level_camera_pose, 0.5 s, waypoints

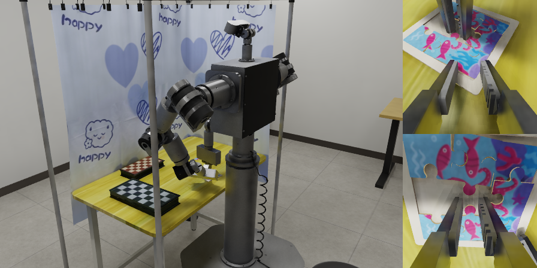R 39 886 1786, 0 100 0, 70 0 -72, 14. L 35 883 1725, 23 61 76, 96 0 -29, 20. Camera 901, 0 34 94, 100 0 0
R510721697500600500570500428014 L509721681523561576596500471020

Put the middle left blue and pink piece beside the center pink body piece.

R510722696500600500570500428012 L509721681522562575596500472020
